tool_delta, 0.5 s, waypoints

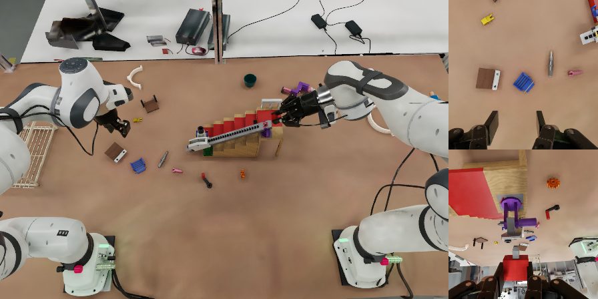R 182 914 582, -80 60 -4, 1 -5 -100, 30. L -396 918 527, 0 100 0, 94 0 -34, 51. Camera 1206, -1 90 44, 100 1 0

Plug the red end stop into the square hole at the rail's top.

R469491542501489496470 L500500500500500500501
